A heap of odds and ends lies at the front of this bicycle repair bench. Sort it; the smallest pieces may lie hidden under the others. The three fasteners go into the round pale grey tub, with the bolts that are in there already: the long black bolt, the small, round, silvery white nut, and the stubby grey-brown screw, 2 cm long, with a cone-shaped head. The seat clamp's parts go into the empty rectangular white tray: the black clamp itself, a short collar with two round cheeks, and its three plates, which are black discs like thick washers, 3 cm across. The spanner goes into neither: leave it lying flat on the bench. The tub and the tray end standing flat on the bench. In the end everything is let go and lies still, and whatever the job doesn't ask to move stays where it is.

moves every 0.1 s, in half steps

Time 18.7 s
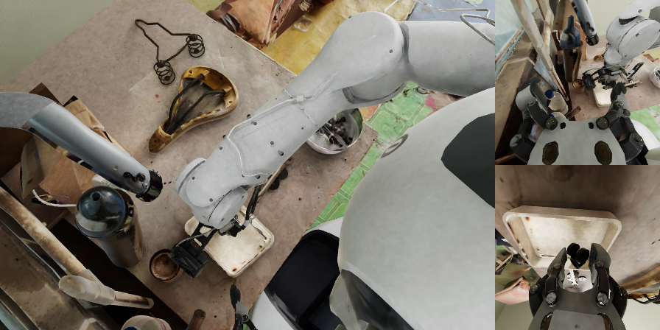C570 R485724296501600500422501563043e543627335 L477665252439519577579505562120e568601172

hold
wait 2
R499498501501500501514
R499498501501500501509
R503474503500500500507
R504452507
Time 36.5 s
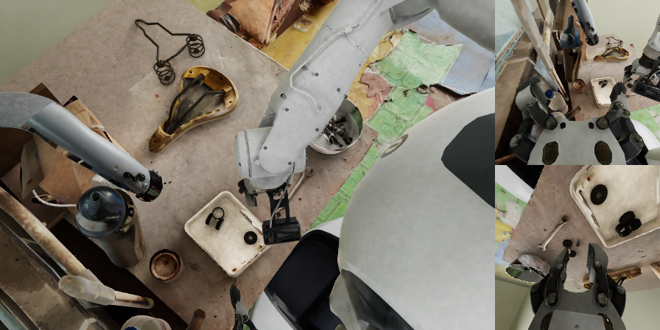C570 R507713311500600500402500481035e554610360 L477665252439519577579505562120e568601172

R519500548500466500500
R519500551500466500500
R519502551500466500500
R515502533501480499500e497458506
R512504524501482499500e486450497
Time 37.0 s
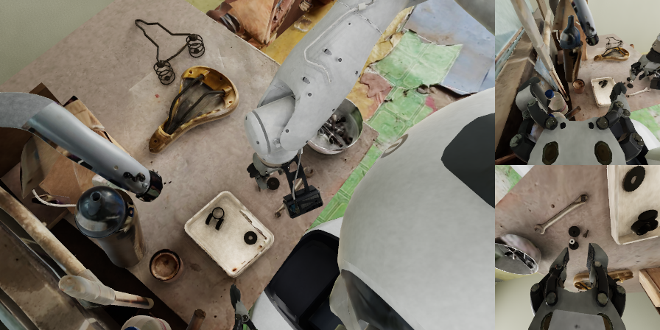C570 R511713321500600499409499458035e559605365 L477665252439519577579505562120e568601172

R509502530503476500500
R513506534501478499500
R511504520499488499500e490466493
R507510513500490500500e478462483
R504512513503486500500
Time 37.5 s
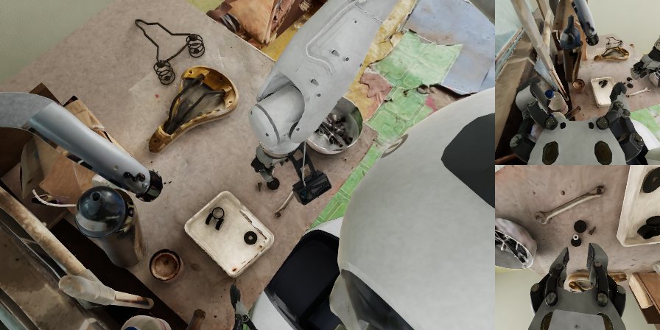C570 R512715326499600500418499443035e556597364 L477665252439519577579505562120e568601172

R505514511501488499500
R503514509501490499500e479482481
R503514506501490499500e475478477
R503512509503488500500
R503510509500492500500
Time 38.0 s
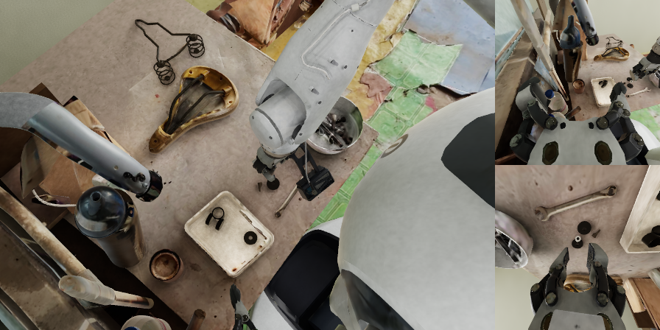C570 R513718327499600500423500436035e552594360 L477665252439519577579505562120e568601172

R504504504
Re493492493
Re492492491
hold
hold
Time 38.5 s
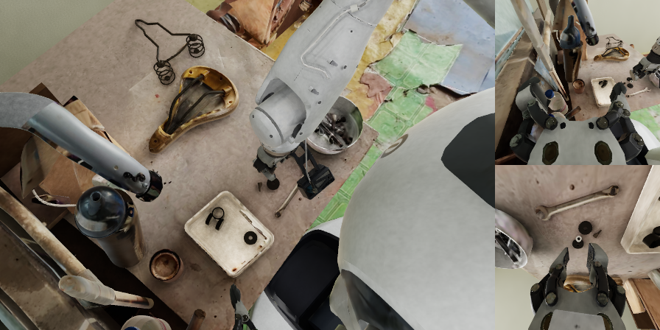C570 R513718328500600500424500435035e551593360 L477665252439519577579505562120e568601172

hold
R500516500500498500487
R500528500500496500487
R501532499501498499492
R500526497
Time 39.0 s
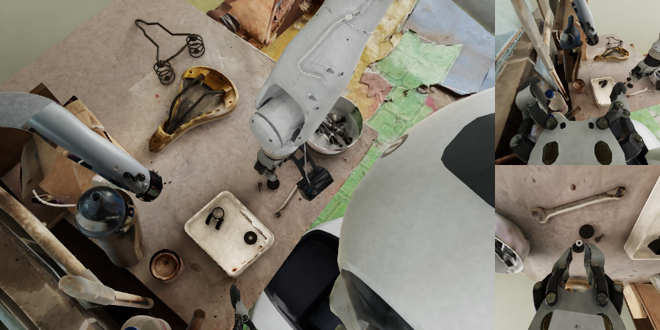C570 R513722328500600500425500434023e550596359 L477665252439519577579505562120e568601172

R499516499
R499514501
R499514501e489502488
R500516497e489502488
R500514500
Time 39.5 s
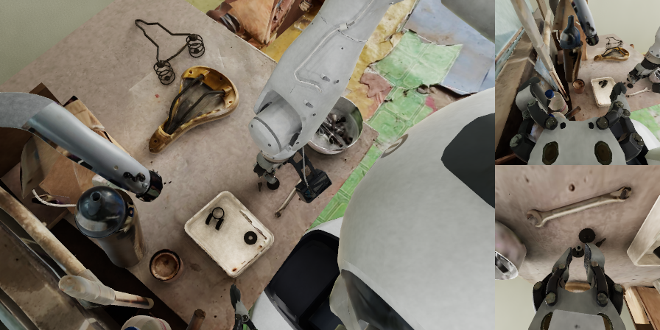C570 R513726328500600501425500434023e549598357 L477665252439519577579505562120e568601172

R500514500
R501510499
R500504497
hold
hold
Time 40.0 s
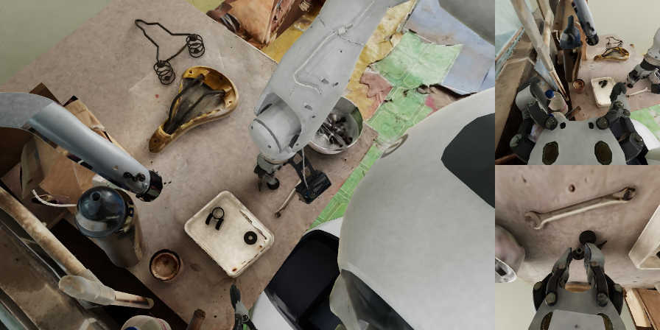C570 R513727328500600501425501434023e548599356 L477665252439519577579505562120e568601172

R499502499499498501477
R499502499499498501477
R500500500500500500488
R500500500500500500490
R500500500500500500490
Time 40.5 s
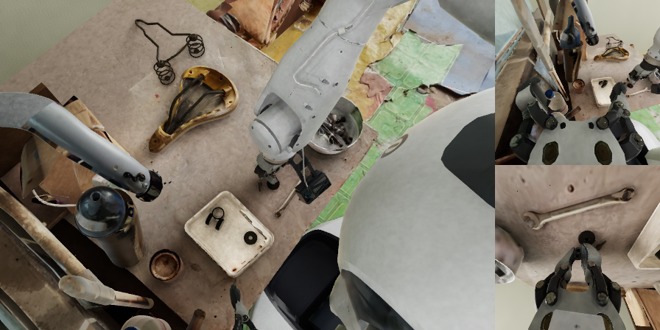C570 R513728328500600500425500434011e548599356 L477665252439519577579505562120e568601172

R499500501500500500490
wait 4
R500482500
R500462500
R500432503
R503412506
R524432522
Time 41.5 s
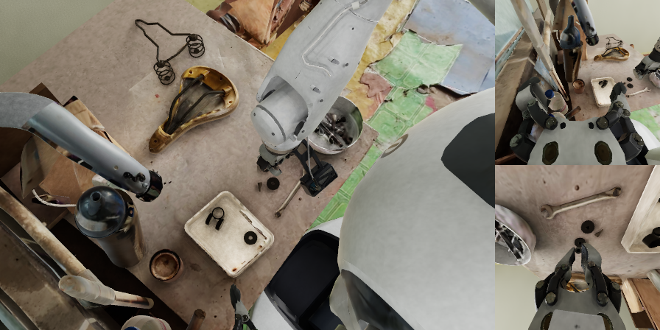C570 R514715329500600500425500434011e552589359 L477665252439519577579505562120e568601172

R543460533
R553478538
R553486541
R557494542
R560498542
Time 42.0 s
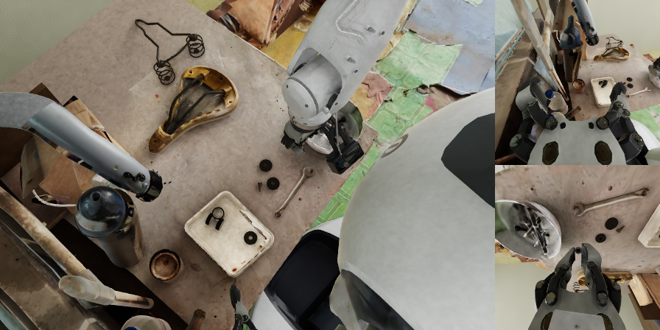C570 R527711339500600500426500433011e562581366 L477665252439519577579505562120e568601172

R561498541
R561498544
R560498542
R559508541
R554514536
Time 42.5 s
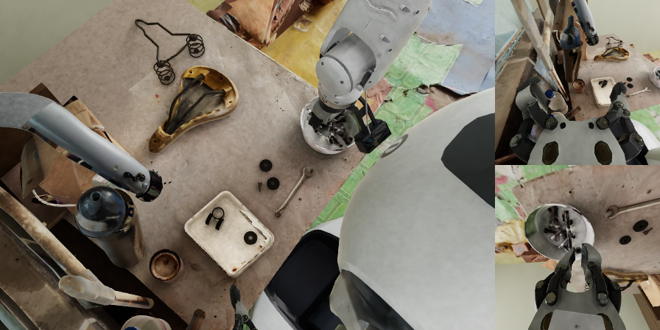C570 R541712350499600500426500433011e571578371 L477665252439519577579505562120e568601172

R550516532
R534510520
R517518509
R507524502e504526507
R506528500e503528509
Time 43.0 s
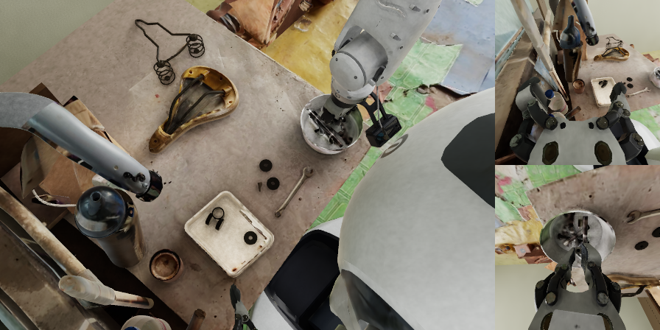C570 R548717354500600500425500433011e574581373 L477665252439519577579505562120e568601172

R501522499
R499518499
R497514497
R499514496
R499514496
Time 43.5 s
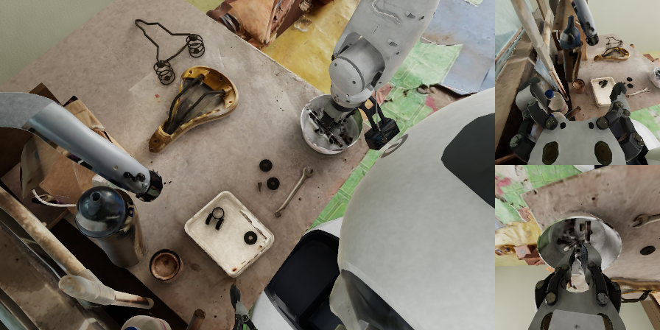C570 R548721354500600500425500434011e574585374 L477665252439519577579505562120e568601172

R499514499
R499510499
R497504497
R499500496
hold
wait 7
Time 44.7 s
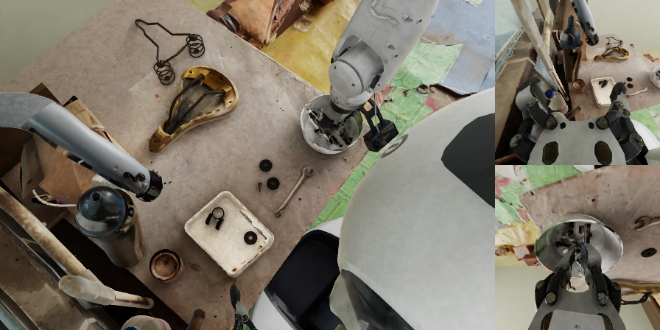C570 R548722354500600500425500434011e573586374 L477665252439519577579505562120e568601172

R500500500500500500527
R500498500500500500527
R497474500500500500521
R497450500500500500505
R473448490501496501500
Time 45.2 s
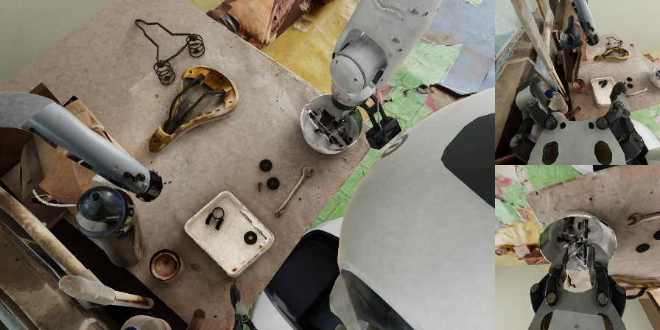C570 R547717353500600500425500433036e574582373 L477665252439519577579505562120e568601172

R452456476501494501500
R454468475500494500500
R450484474500494500500
R441496470500492500500
R441500468500492500500
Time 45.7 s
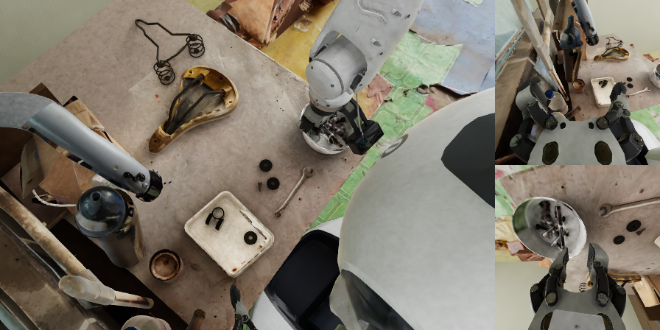C570 R534711346500600500429500430036e568579369 L477665252439519577579505562120e568601172

R444502468500494500500
R440502463500494500500
R443502466500494500500
R443502466500494500500e466520480
R444502468500494500500e468520478
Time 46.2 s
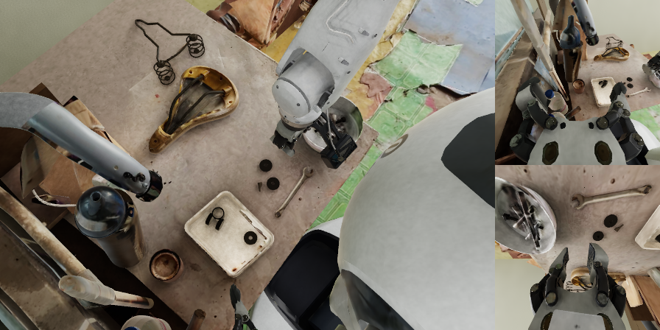C570 R520711338500600500432500426036e558583364 L477665252439519577579505562120e568601172

R450502468500494500500
R466502480
R479512487500496500500
R485520490
R487522490
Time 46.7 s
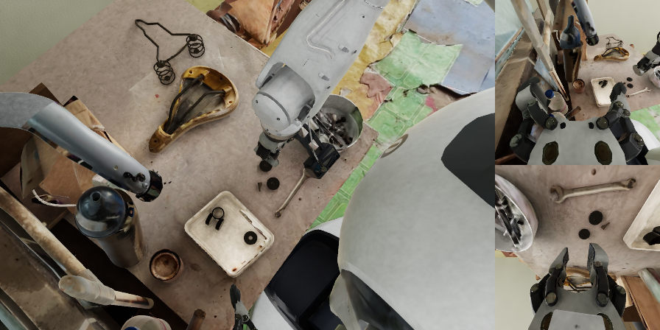C570 R513714334499600500435500424036e553587360 L477665252439519577579505562120e568601172

R490520493499498499500
R492516494
R493514496501498499500
R494512497e486506486
R494512497501496499500
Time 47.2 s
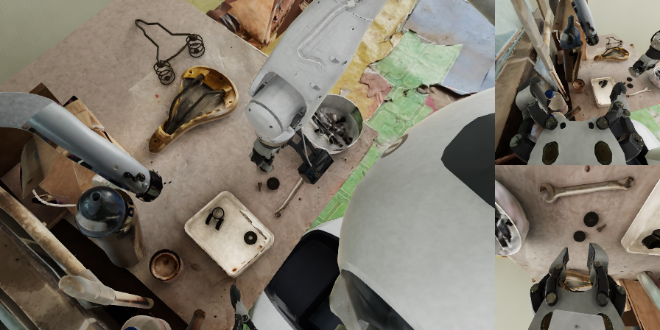C570 R510717332499600500436500423036e550590358 L477665252439519577579505562120e568601172

R496512498
R497510500
R500506500
hold
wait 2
R501518501
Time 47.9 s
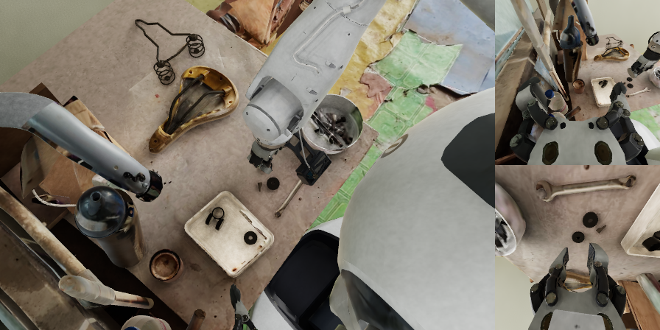C570 R509718332500600501437500423036e549591357 L477665252439519577579505562120e568601172

R503530500
R504532499
R501526499
R500516500
R500514500
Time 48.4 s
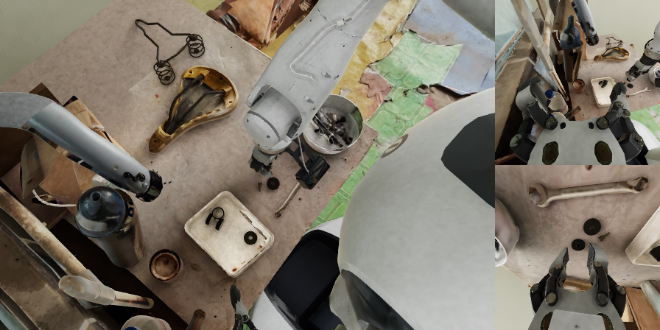C570 R510725332500600500437500423036e548596356 L477665252439519577579505562120e568601172

R499514501
R500516503
R500514503
R500514500
R500510500
